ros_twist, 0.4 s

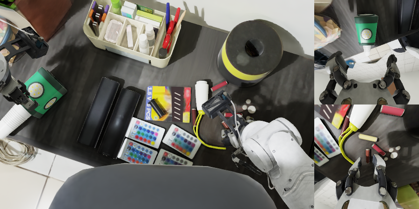R 299 -202 29, 23 19 -95, 62 -79 0, 31. L 369 325 170, -2 1 -100, -68 -73 1, 116. Camera 188 -9 1065, 17 0 -99, 2 -100 0

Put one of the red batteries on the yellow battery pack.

right_twist: {linear: {x: 0.001, y: 0.001, z: -0.024}, angular: {x: 0.01, y: 0.00, z: 0.00}}
right_gripper: {position: 0.030}
left_twist: {linear: {x: 0.000, y: 0.000, z: 0.000}, angular: {x: 0.00, y: 0.00, z: 0.00}}
left_gripper: {position: 0.116}
